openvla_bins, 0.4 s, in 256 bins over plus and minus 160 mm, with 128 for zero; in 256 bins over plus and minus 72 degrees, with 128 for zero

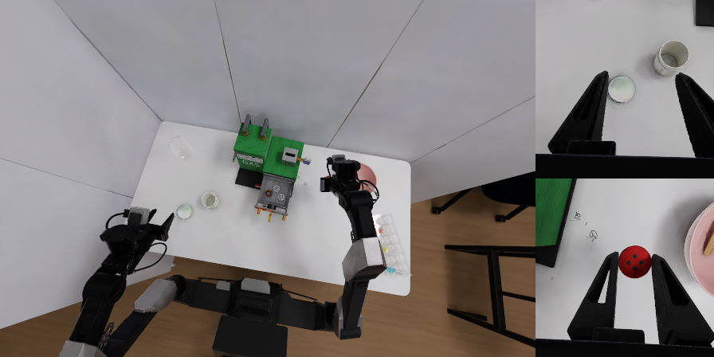R 233 2 827, -1 -24 97, 100 -4 0, 26. L -339 115 706, 14 -55 83, 98 17 -5, 58. Camera 952, 0 -27 -96

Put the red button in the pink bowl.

172 122 141 129 131 137 38 128 128 128 128 128 128 152
